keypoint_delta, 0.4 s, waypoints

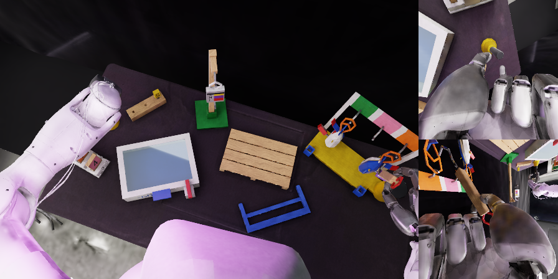R 413 698 151, -21 65 73, -57 53 -64, 16, tips -47 -81 193, -46 -108 194, -27 -77 97, -7 -80 91, 11 -88 81. L -334 905 434, -50 87 -2, -5 0 100, 36, tips -50 72 194, -49 116 195, -27 77 97, -6 80 92, 12 87 83. Camera 1032, 0 94 34, 100 0 0

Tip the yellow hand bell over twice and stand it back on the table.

R496498496491507490509490511t500501501i500501500 L499500500502502504502502495t500500500i500499500
